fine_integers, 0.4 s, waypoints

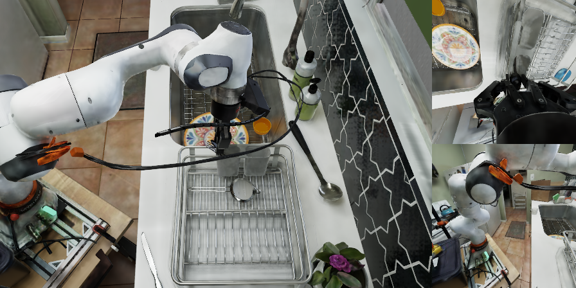R 503 397 152, 7 -30 -95, 62 -73 27, 39. Camera 752 -11 965, -27 43 -86, 84 54 0
50296,39665,15170,26665,9535,-535,3897

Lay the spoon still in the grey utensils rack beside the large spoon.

50330,39748,15168,26678,9535,-506,0
